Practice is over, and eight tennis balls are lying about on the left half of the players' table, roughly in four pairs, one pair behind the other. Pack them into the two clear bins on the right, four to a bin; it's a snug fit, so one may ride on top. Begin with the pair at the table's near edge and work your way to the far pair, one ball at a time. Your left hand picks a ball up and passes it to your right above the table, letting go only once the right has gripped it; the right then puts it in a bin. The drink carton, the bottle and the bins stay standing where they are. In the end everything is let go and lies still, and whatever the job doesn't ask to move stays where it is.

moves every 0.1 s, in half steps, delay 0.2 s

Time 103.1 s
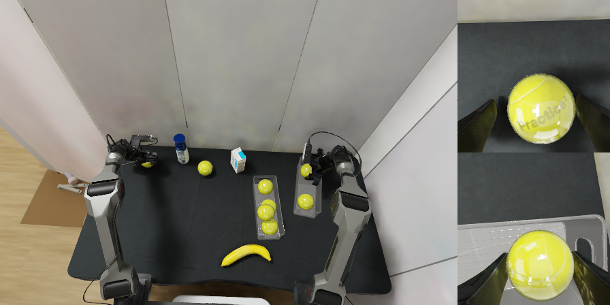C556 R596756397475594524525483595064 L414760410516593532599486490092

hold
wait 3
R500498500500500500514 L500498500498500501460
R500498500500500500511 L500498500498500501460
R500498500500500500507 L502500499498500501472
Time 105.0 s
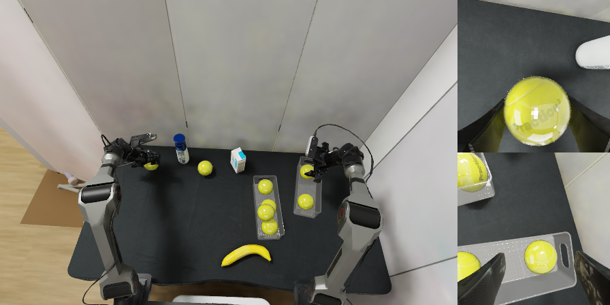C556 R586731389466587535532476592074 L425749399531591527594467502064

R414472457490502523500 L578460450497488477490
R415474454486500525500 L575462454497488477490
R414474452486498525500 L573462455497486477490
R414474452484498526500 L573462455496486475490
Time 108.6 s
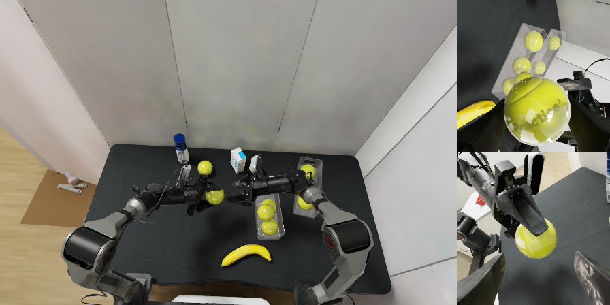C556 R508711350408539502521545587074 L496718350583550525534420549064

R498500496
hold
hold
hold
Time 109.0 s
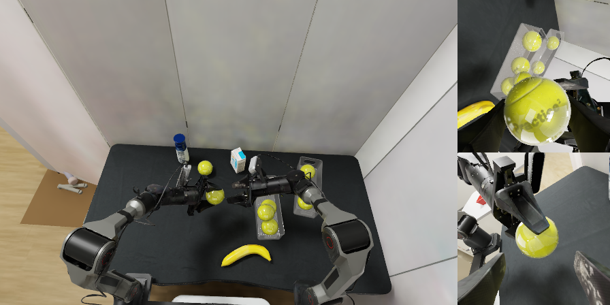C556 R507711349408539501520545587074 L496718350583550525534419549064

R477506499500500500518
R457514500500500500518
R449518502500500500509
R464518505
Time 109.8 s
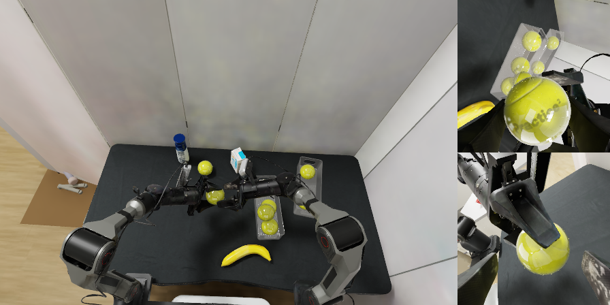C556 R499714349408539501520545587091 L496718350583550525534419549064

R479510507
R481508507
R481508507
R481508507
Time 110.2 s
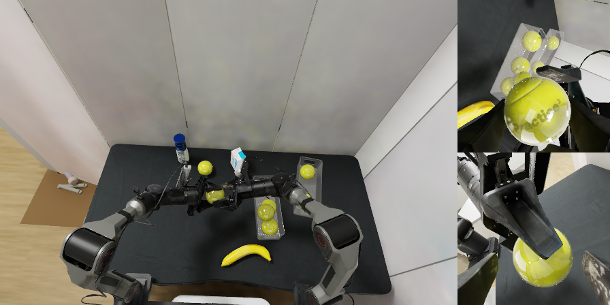C556 R495715349408539501520545587091 L496718350583550525534419549064

R485508506
R490506507
R495504507
R497502506
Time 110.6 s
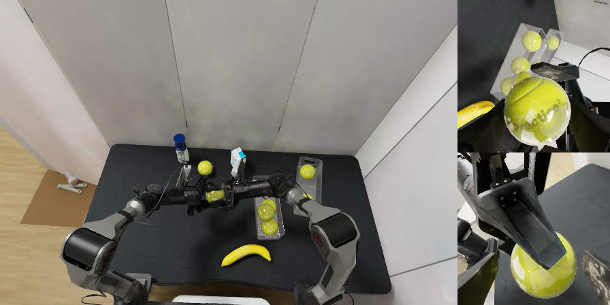C556 R493716349408539501520545587091 L496718350583550525534419549064

R497502506
R497502506
R498502505
hold
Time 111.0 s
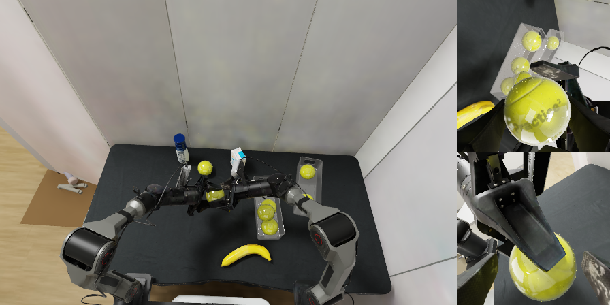C556 R493716349408539501521545587091 L496718350583550525534419549064

hold
hold
hold
R500500500497500499460
R500500500497500499460
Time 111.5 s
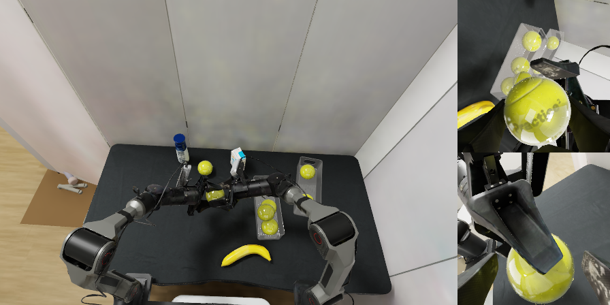C556 R493717350408539501521545587091 L496718350583550525534419549064

R500500500497500499472
R501502497500500500486
R501502497500500500486
R501502497499500498486
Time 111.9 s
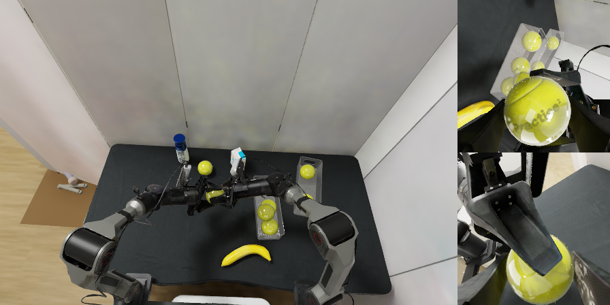C556 R493716350408539501521545587064 L496718350583550525534419549064

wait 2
L500500500500500500530
L499500498500500500530
L500500500500500500520
hold
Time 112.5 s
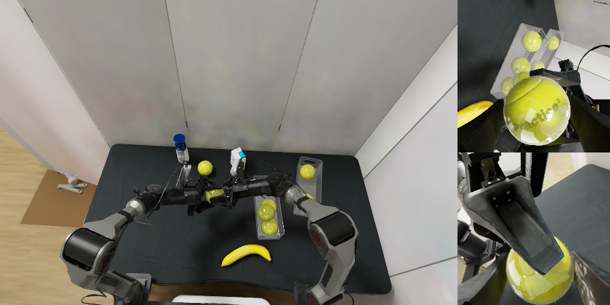C556 R493717350408540502521546586064 L496718350583550525533419548089

R530504505503500496490 L485500506500502509500
R557510511505500493490 L472498512502502517500
R580514515508500489490 L463496519503502523500
R565504511507500492490 L469496518505500518500
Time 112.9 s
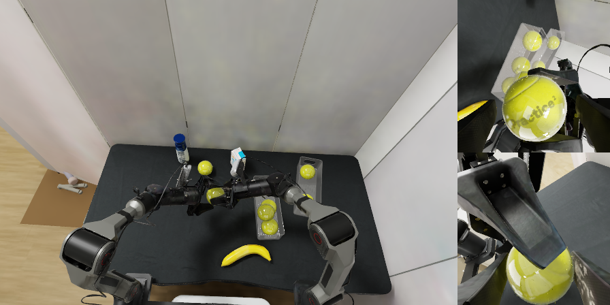C556 R496719350409542502523545586064 L495718349582552524537420548092

R566500513511498490490 L468498526506500520500
R573496514510498485490 L467500531505500522500
R584496519513498482490 L462498536507500526500
R566494515510500485490 L470502529504498521500
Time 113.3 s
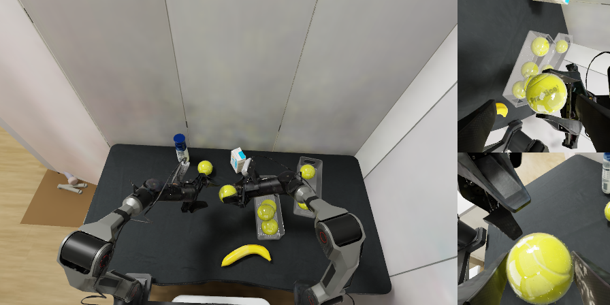C556 R507721353413549504526540588064 L491717352576560524546424545092

R566490518512500485490 L473508534504500521500
R572488521513500482490 L473512543505500522500
R584488526516500478490 L471514552504500525500
R565488520511500483490 L476514540502500521500
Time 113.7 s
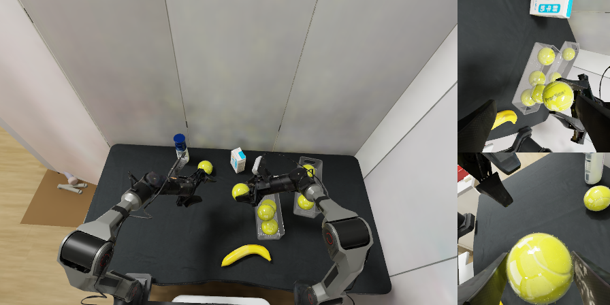C556 R519722356419558507530532590064 L487717357569568525555428542092

R565488520511500483490 L479520547502500521500
R573488523512500480490 L484526556503500523500
R585486528515502476490 L485528566502500526500
R566488522513502482490 L487524552501500520500
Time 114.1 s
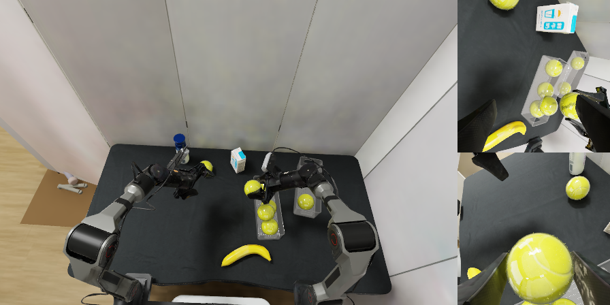C556 R531722359426566511533522592064 L484720364561575526564434540092

R566488522513502482490 L491524548501500520500
R573490523514500479490 L492526549503502523500
R586488530517500476490 L491528557505502527500
R568488523512500480490 L492524545504500521500
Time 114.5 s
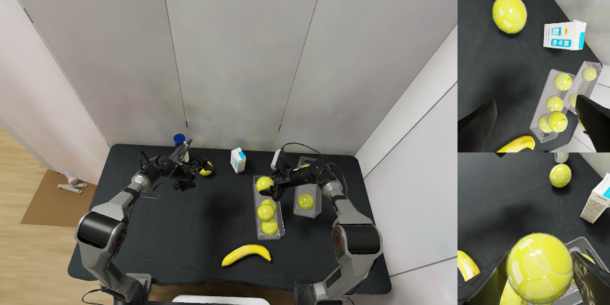C556 R541722362433573515536514592064 L483723372553580527570440539092

R568490523512500480490 L493524542504500521500
R573492523514498479490 L493524542503500523500
R585492528515498476490 L492526549504502525500
R568492523513498482490 L491520539504500521500
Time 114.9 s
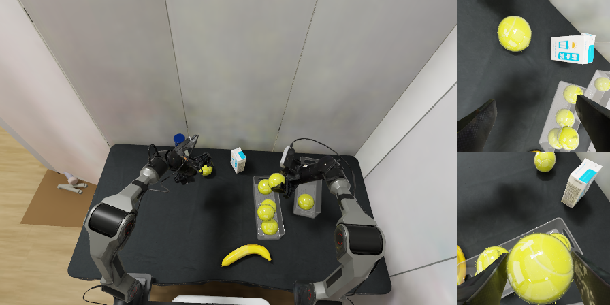C556 R554722367444580521537502593064 L482727380542586529578449536092

R568498523511498483490 L492522536504500521500
R575504526510496481490 L493522538505500522500
R586508532511496478490 L491526543505502527500
R568508526508498485490 L491520534504500521500
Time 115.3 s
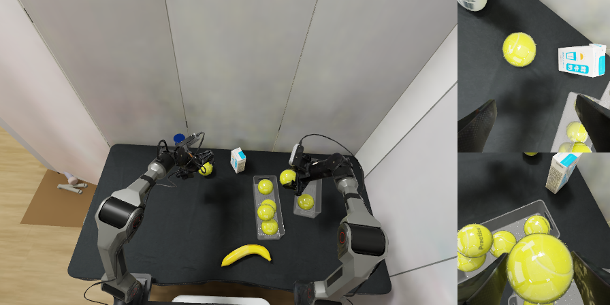C556 R565721370452584526536492593064 L481731386533590530584458534092

R567514524507494487490 L492524531504500521500
R570520526505492488490 L493528533505500522500
R576526528505490488490 L493530535506500524500
R564522523502492490490 L492526529507500521500
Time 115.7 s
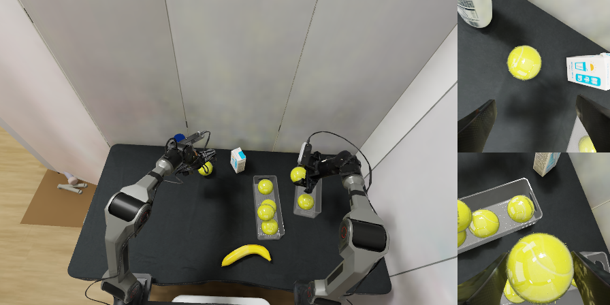C556 R576724375459587528533485593064 L481735390523592531589467532092

R550526517501492493490 L494524523505500518500
R539528514501492493490 L495522521504500516500
R533528512502492495490 L497522520504500516500
R529524512502494495490 L495518516505500513500
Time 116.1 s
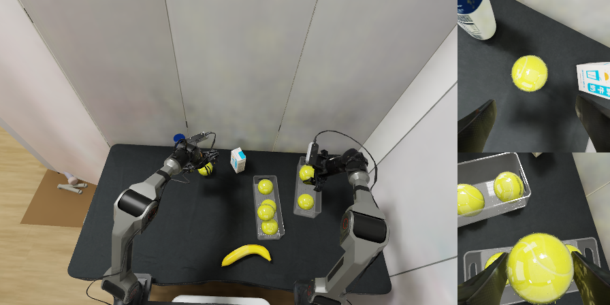C556 R585729377462588527528483595064 L480739394513594533592476530092

R527518513503496496490 L496516513504500512500
R524514512 L496512513505498509500
R523514510504498495490 L497510515504498507500
R522512511 L498510514504498507500
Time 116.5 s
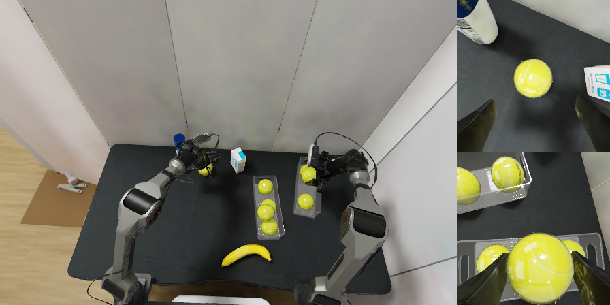C556 R588733378462589525524484596064 L480742395508594534594482529092

R522512511 L498510513504500507500
R522514511503498496490 L498510513504500507500
R519508510 L497506511
R516504510 L497502511
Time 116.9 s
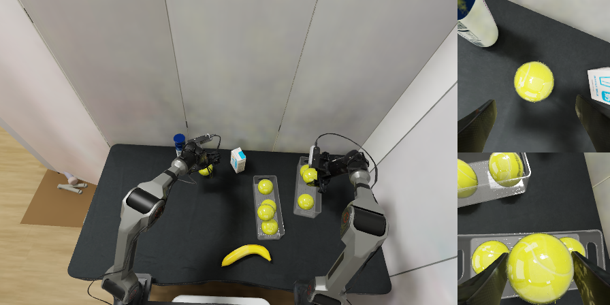C556 R589735379463589525523483596064 L480744395505594534595484529092

R513500507 L496500509
R511498508 L497500508
R511498508 L497500508
R511498508 L497500508
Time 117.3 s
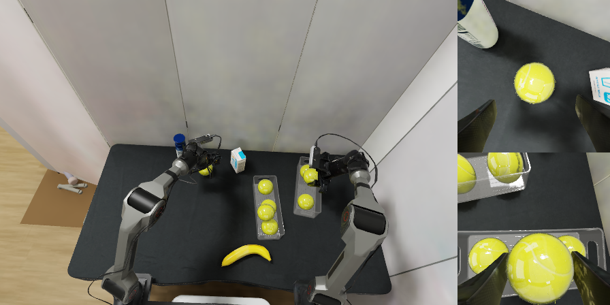C556 R590735379463590524522483596064 L480744396505594535595485528092

R509500504 L498500505
R506500503
hold
hold
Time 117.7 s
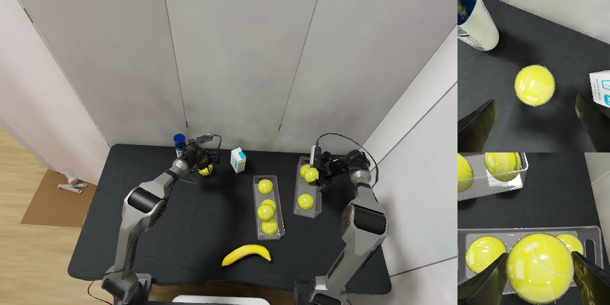C556 R591735380464590525522482596064 L480744397504593535595485529092

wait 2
R498520496488500502490 L501522506
R495540496474500502490 L502544512
R494560492466500504490 L505560518
R487564484466500504490 L505560522
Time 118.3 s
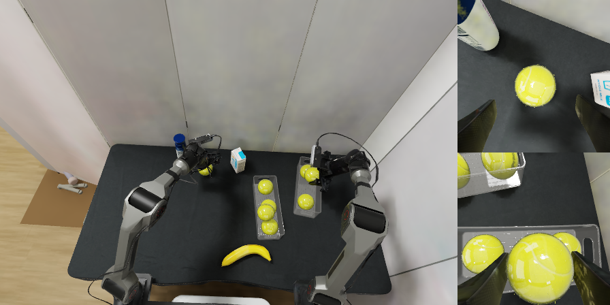C556 R593738381464591523522485596064 L480747397503594535595486529092

R485546485475500504490 L504540521
R487536489486500503490 L503524519
R489530492492500502490 L502514517
R490530494 L501512515
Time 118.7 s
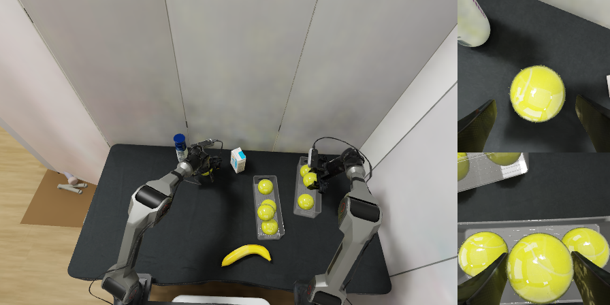C556 R592747380463592510523499597064 L481756398503594534595487529092

R490530494 L498512514
R489528492 L498510514
R489524492 L500508513
R488522495 L499508512
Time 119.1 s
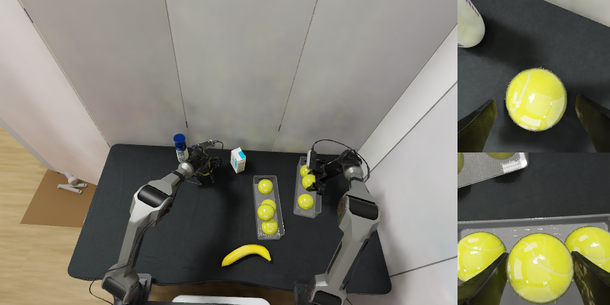C556 R593751380463593510524500597064 L481758399503594534595487528092

R488522495 L499506512
R487522493 L499506512
R487516493 L499504512
R486510494 L498500510
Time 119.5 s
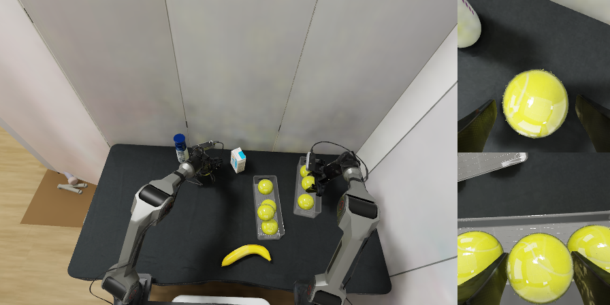C556 R593754380464593509524499597064 L482760400503594534595487528092

R486506494 L498498510
R486504494 L498498510
R486504494 L497496508
R486504494 L497496508
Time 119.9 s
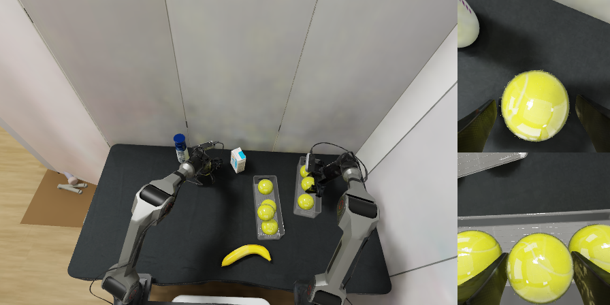C556 R593755380464593509524499597064 L482761400503594534595487528092

R488502495 L497498506
R492500497 L497498504
R496500497
hold
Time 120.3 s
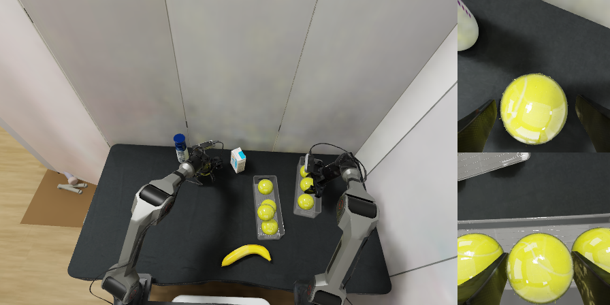C556 R592756379463593508524501597064 L482760401504593535595486528092

hold
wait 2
R500498500500500500522 L500500500500498500460
R500498500500500500522 L500500500500498500460
R500498500500500500515 L500500500500500500472
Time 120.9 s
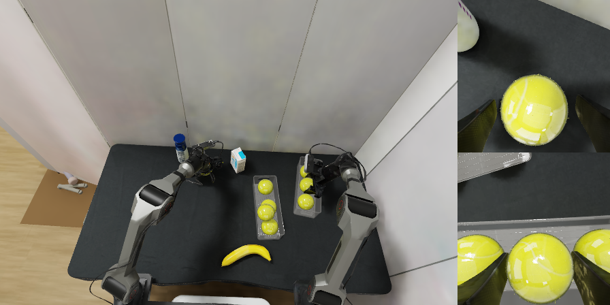C556 R591756379463592508524501597070 L481760401504593535595486529078

L499500498500500500487
R504470500509498500500 L499500498500500500487
R509440500520498499500 L502500499500500500487
R510416502526498498500
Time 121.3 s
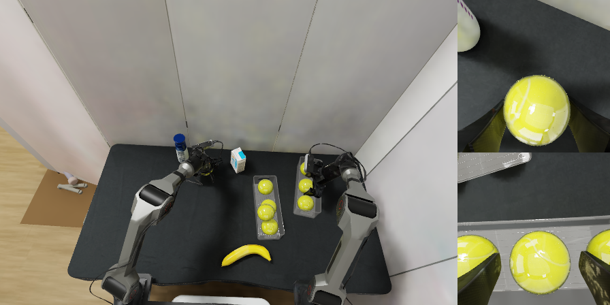C556 R591755379462592508523501597085 L481760401503593536595485529064

R513434504521500498500
R497426499518504504500 L503468480498500488490
R479412491516506510500 L508434460495498473490
R453418484513506516500 L519426450494498467490
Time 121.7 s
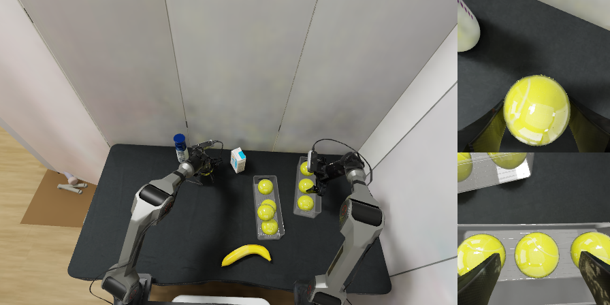C556 R591744378462591518521490597085 L481760400504594535594485529064

R434434478507506521500 L529430451496498466490
R423456473501506524500 L531446452498498470490
R442474480499504516500 L523468466498500479490
R442476480497504515500 L523470466498500479490
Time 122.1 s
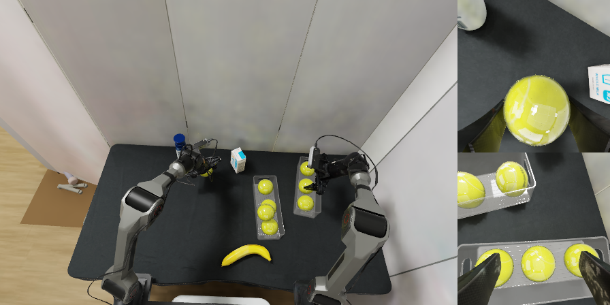C556 R582732376454585525526486596085 L483749392519593532590470533064

R435474480493504517500 L526466459497500477490
R425470474491504521500 L529460451497500472490
R444476480492502515500 L524468467499500480490
R441476479492502515500 L520468469498500479490
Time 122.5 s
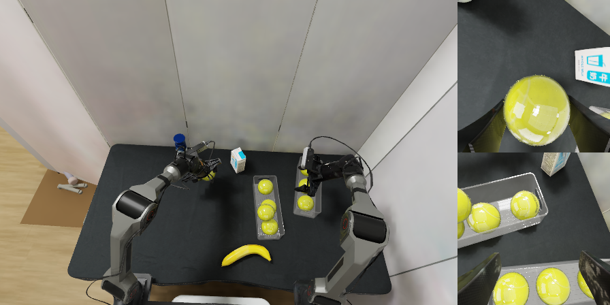C556 R572729372447581523528491596085 L486744385529591530585461535064

R435476475490502516500 L519466463499498476490
R423472470488504520500 L522462452497498472490
R443478478490502515500 L517470468499498480490
R442478476490502515500 L516468469498500479490
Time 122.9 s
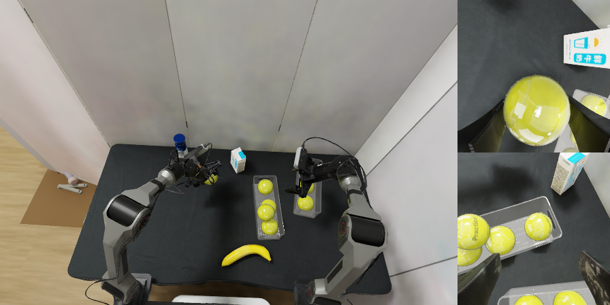C556 R562726369440578519529498596085 L489740378540587528580452536064

R434476473489502517500 L515466465499498476490
R423474470486502521500 L515460456497498472490
R443478478490502515500 L514468470498498479490
R443478478490502515500 L512468471498498479490
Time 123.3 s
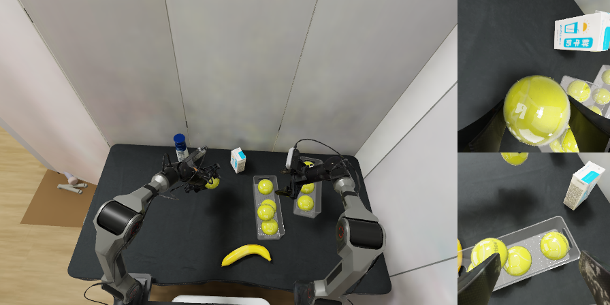C556 R551723365433573515529507595085 L491735371549583527573444539064

R435476475487502518500 L511466465497498477490
R423474470485502519500 L513462455495498473490
R443478478490502515500 L511470469498500479490
R443478478488502515500 L513472468498500479490
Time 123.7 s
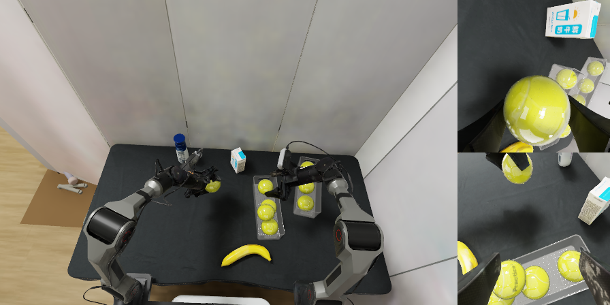C556 R540720361427568511528515595085 L492730365558577527565436541064

R438476476487502518500 L512470462497500477490
R424474472484502522500 L514464454494500471490
R443478478490502516500 L512472467495502478490
R444478480491504518500 L513472468495502478490
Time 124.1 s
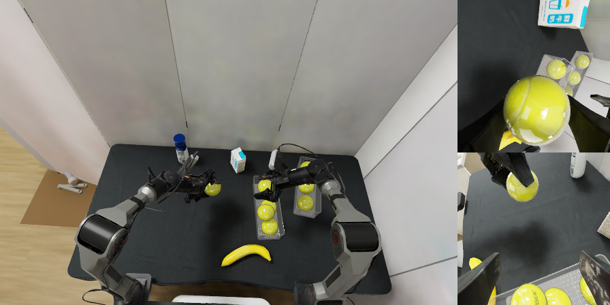C556 R530717357421561506527525593085 L493726360566570527556430544064

R441478481490504519500 L514472466495502478490
R437478483488504520500 L515470463496502475490
R447480485489504517500 L513472468497502477490
R456486489490504516500 L514476475496502479490
